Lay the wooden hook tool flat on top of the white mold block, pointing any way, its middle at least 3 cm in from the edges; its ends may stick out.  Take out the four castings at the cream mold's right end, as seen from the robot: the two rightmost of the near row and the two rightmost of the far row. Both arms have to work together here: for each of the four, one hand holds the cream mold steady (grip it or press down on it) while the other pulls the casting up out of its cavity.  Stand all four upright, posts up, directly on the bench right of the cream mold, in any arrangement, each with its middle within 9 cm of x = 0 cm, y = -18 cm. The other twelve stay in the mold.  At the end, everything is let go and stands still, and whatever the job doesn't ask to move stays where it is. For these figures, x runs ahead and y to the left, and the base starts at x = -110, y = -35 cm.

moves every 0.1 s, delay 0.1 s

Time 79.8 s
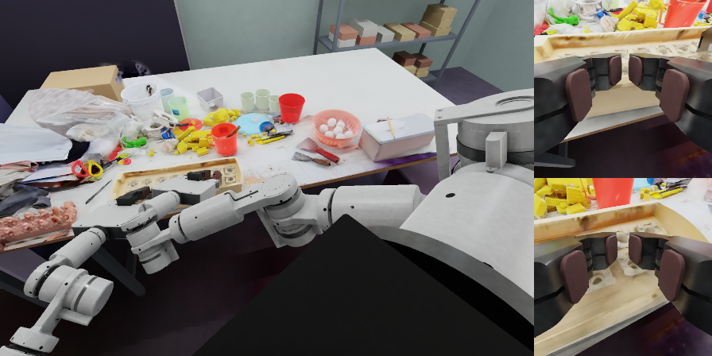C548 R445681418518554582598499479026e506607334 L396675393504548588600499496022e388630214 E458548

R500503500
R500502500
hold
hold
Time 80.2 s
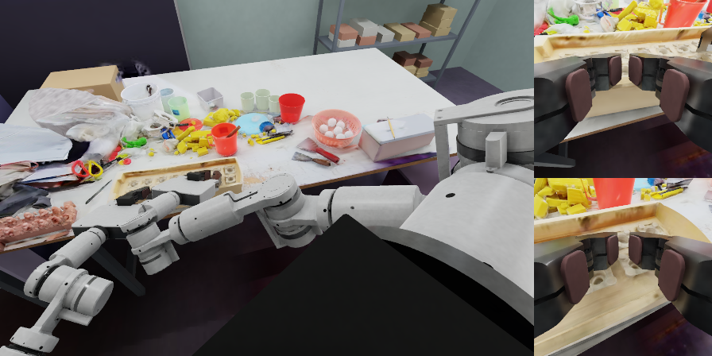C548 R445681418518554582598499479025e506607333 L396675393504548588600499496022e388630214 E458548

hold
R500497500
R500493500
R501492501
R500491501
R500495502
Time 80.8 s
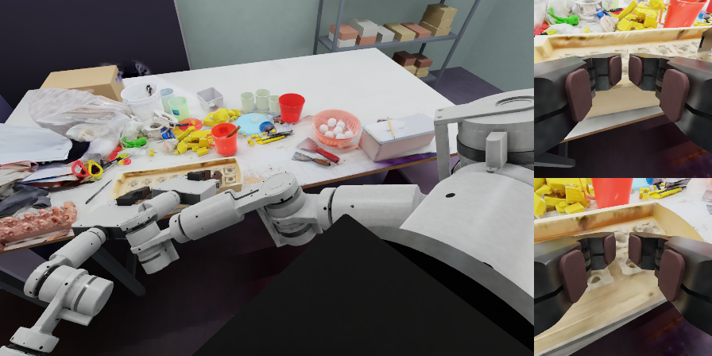C548 R446680418519555582598498479027e506606335 L396675393504548588600499496022e388630214 E458548

R500500502
R501501502
R501501501
R500502501
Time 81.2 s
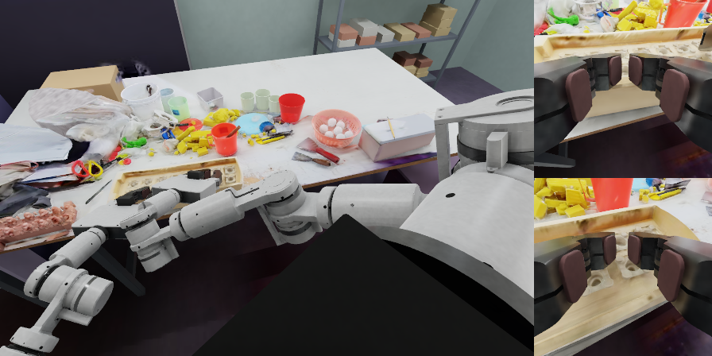C548 R446680418519555582598498479027e506606335 L396675393504548588600499496022e388630214 E458548

hold
hold
hold
hold
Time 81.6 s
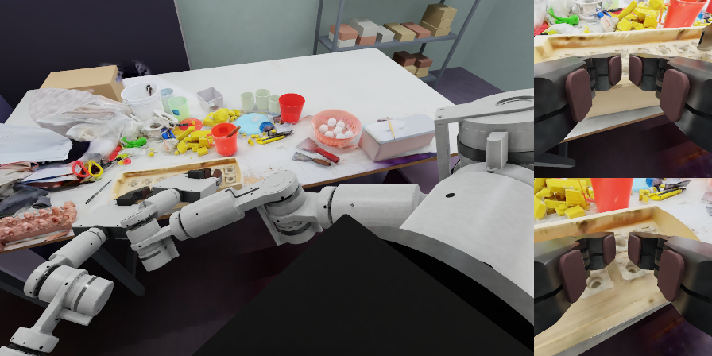C548 R446680419519555582598499479026e506606335 L396675393504548588600499496022e388630214 E458548

hold
R499500500
R498500500
R499501500
R500502500
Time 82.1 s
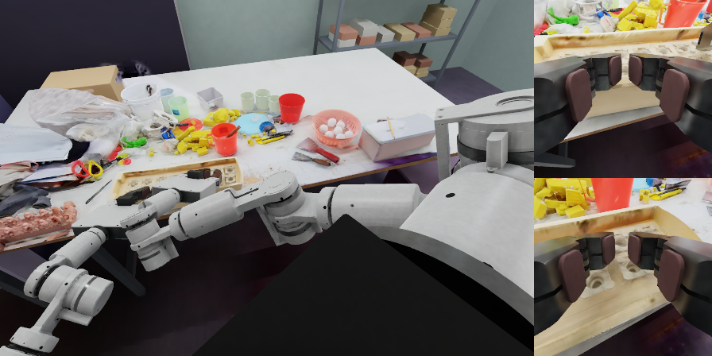C548 R445680419519555582598499479027e506606335 L396675393504548588600499496022e388630214 E458548

R500502500
R500502500
R500502500
R500502500
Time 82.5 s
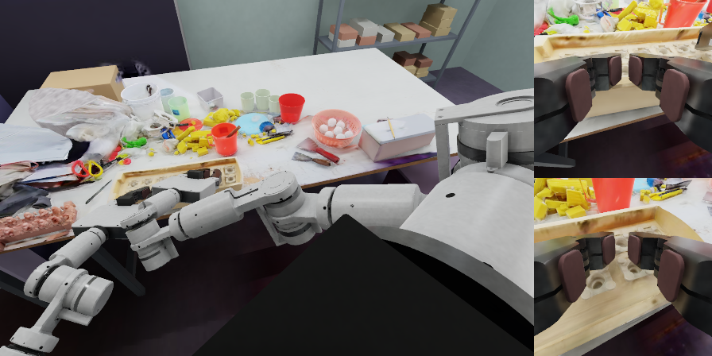C548 R445680419518554582598499479027e506606335 L396675393504548588600499496022e388630214 E458548

R500502500
hold
hold
hold
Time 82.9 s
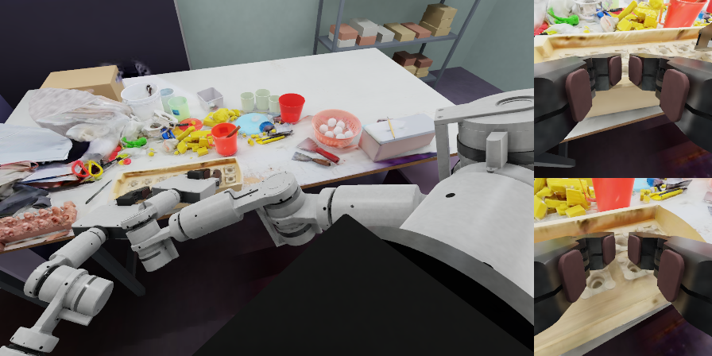C548 R445681419519554582598499479027e506606334 L396675393504548588600499496022e388630214 E458548

hold
hold
R500501500
hold
R500502500
R500502500
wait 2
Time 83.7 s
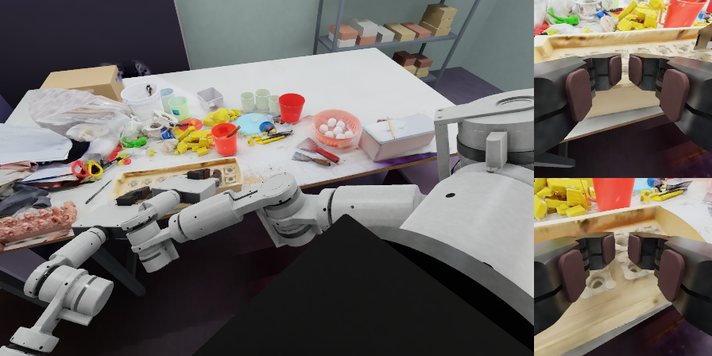C548 R445681420519554582598498479027e506606334 L396675393504548588600499496022e388630214 E458548

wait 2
R500497500
R500493500
R500492500499500500500
R500492500498500500500
R500495499493503502500
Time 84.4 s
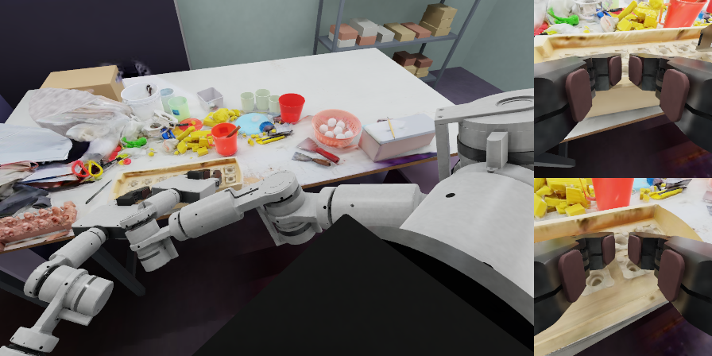C548 R445680419519555581598498479027e506605336 L396675393504548588600499496022e388630214 E458548

R500497498490504503500
R500496499490504503500
R500498499490504503500
R500497499490504503500
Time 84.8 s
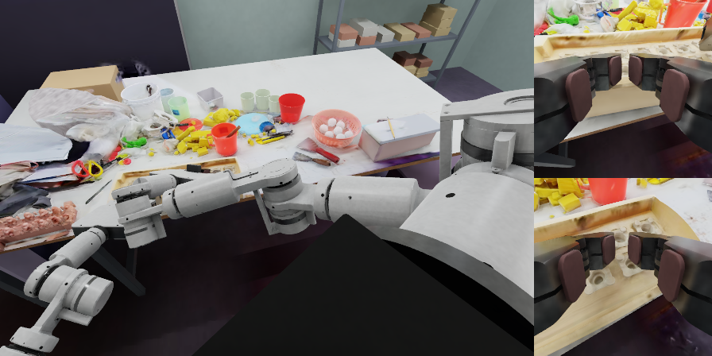C548 R445679417520567571597498474027e505601341 L396675393504548588600499496022e388630214 E458548

R500497500490504503500
R500498501493503502500
R500500502496502501500
hold
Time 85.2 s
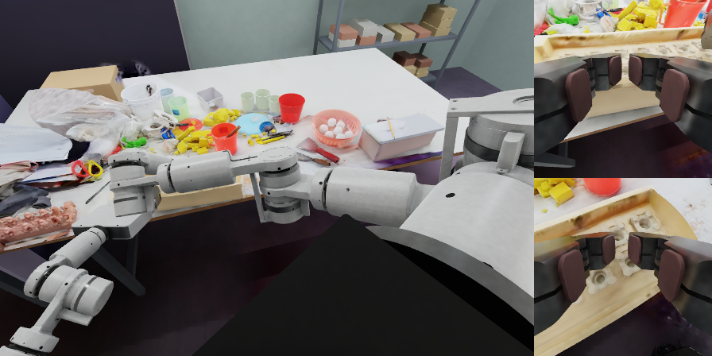C548 R446679418522576561595498469027e505596344 L396675393504548588600499496022e388630214 E458548

R500500501
R501502501
R501502501
hold
